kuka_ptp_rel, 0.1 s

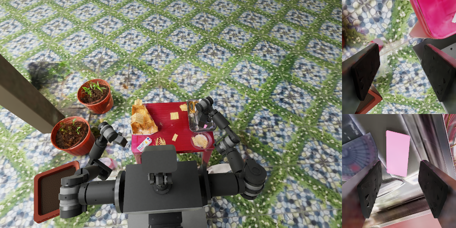R joints 156 -90 40 46 44 -97 -30, 504 -307 52, 1 -1 -100, -90 44 -1, 38. L joints -111 -89 128 -121 -17 132 -18, 357 300 102, 7 -4 -100, -50 -86 0, 44. Camera -115 -25 1266, 51 -3 -86, -6 -100 0

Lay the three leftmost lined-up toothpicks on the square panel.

R: PTP_REL {A1 -0.12, A2 -1.30, A3 -2.48, A4 1.83, A5 -0.67, A6 -0.62, A7 -3.86}
R: GRIP(37.0)
